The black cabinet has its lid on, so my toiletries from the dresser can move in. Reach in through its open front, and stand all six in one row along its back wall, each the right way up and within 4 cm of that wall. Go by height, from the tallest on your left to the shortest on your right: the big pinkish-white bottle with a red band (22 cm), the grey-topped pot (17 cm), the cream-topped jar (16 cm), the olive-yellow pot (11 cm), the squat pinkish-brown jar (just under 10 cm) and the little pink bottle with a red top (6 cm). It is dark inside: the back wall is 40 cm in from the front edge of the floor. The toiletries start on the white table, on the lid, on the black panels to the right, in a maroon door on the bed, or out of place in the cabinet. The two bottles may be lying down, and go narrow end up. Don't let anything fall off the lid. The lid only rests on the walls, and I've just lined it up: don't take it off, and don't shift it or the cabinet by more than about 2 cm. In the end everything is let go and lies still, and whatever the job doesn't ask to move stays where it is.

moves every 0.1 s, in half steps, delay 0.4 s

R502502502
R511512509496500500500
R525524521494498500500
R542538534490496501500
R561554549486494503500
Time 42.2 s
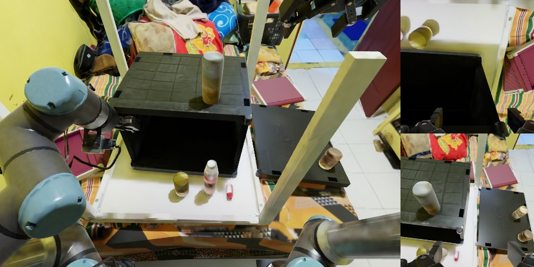C552 R552553351500589545600499503087 L437627353496588547400496500088

R584566561484492505500
R606578570486490507500
R629584577489488511500
R651588577493488512500
R669588574499486514500
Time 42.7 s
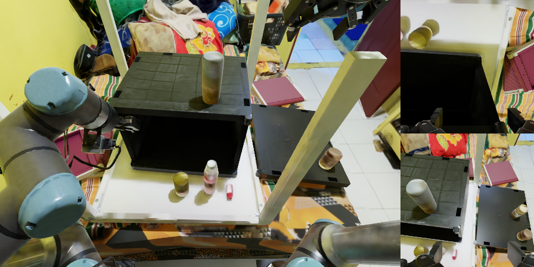C552 R556557354499591541600499504087 L437627353496588547400496500088

R684586565505486514500
R689580553511486513500
R687572539515488511500
R672562526514490507500
R647552513514492505500
